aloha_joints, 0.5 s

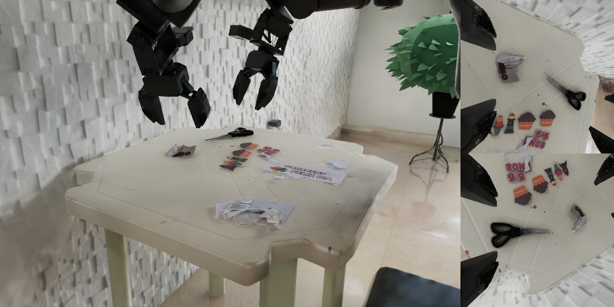R joints -84 -50 87 -96 -51 56 35, 519 -175 77, 16 37 -92, 91 -41 -1, 77. L joints -87 31 -93 -79 45 46 -45, 558 74 74, 9 -42 -90, -98 -21 0, 82. Camera 40 716 305, 48 -81 -34, -86 -51 0
[-1.522, 0.542, -1.630, -1.372, 0.791, 0.801, -0.778, 1.00, -1.470, -0.871, 1.521, -1.684, -0.890, 0.975, 0.609, 0.94]

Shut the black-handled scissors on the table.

[-1.522, 0.542, -1.630, -1.372, 0.791, 0.801, -0.778, 1.00, -1.480, -0.895, 1.518, -1.709, -0.890, 0.974, 0.618, 1.00]
